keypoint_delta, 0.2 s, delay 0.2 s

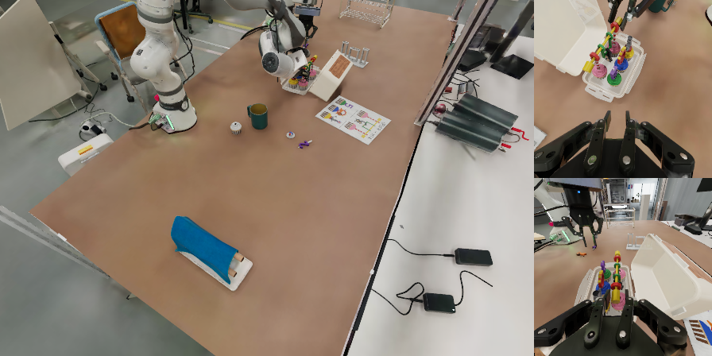R 152 750 1180, 45 57 69, 84 0 -54, 34. L 167 738 1431, -14 93 -33, -99 -11 8, 33. Camera 858, -2 81 59, 100 3 0

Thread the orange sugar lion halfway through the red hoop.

R481476470499501501499501501 L491508533489507534503517571
